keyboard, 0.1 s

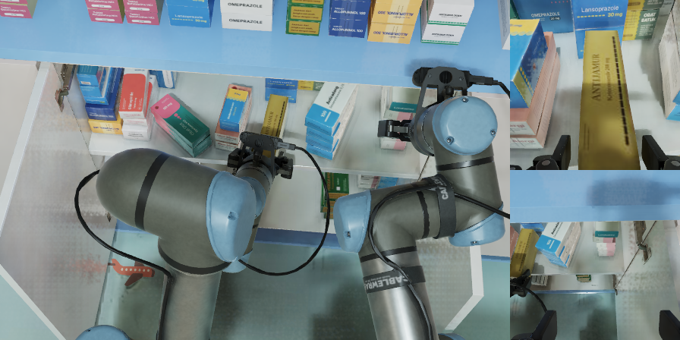R 278 1048 631, 4 87 50, 100 0 -10, 87. L 26 1413 797, 17 67 73, 98 0 -22, 64. Camera 1839, 0 88 47, 100 0 0

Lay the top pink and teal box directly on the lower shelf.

L> a1 r6 s4 x1
